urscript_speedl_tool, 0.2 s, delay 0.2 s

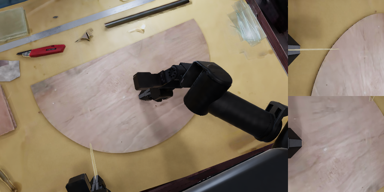R 0 800 210, -55 83 -10, -20 -2 98, 0. L -143 755 -73, -16 84 51, 94 -3 34, 2. Camera 822, 0 97 25, 100 0 0

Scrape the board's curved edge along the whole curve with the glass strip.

speedl(in_tool([0.000, 0.000, 0.000, 0.00, 0.00, 0.00]), a=5) # right
rq_move(255) # right
speedl(in_tool([0.003, 0.002, 0.000, -0.02, 0.03, 0.01]), a=5) # left
rq_move(255) # left
